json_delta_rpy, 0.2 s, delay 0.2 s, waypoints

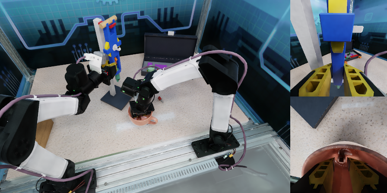R 227 -18 37, 17 15 -97, 4 -99 -15, 31. L 363 61 259, 70 -72 1, -72 -70 0, 22. Camera -225 73 694, 64 -17 -75, -26 -96 0

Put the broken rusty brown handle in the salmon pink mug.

{"right": {"position": {"x": -7.0, "y": -3.7, "z": 24.8}, "rotation": {"roll": 0.1, "pitch": 0.1, "yaw": -0.2}}, "left": {"rotation": {"roll": -0.2, "pitch": 0.2, "yaw": 0.0}, "grip": 0.00}}
